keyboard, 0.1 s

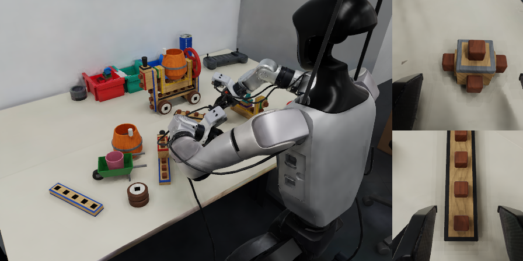R 63 571 967, -68 71 19, 28 1 96, 46. L 97 585 787, 82 51 26, 30 -1 -95, 71. Camera 625, 0 57 82, 100 0 0

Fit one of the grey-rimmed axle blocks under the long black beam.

R> a8 f7 w2 e1 x1 L> d5 f5
